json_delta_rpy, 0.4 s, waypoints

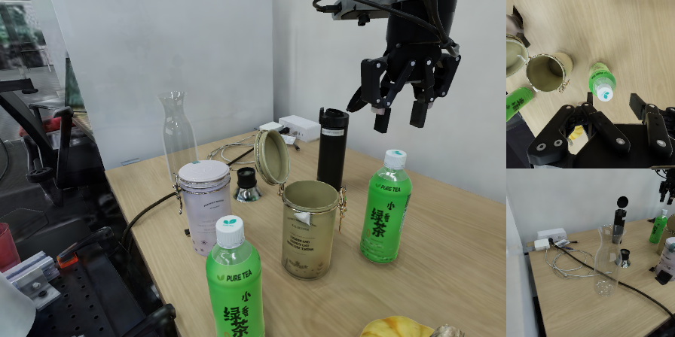R 567 -248 252, 0 1 -100, 88 -47 -1, 60. Camera 126 -414 394, 58 68 -44, 74 -67 -5

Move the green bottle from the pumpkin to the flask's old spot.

{"arm": {"position": {"x": -6.8, "y": -4.3, "z": -52.3}, "rotation": {"roll": -0.4, "pitch": -0.2, "yaw": 0.0}, "grip": 0.68}}
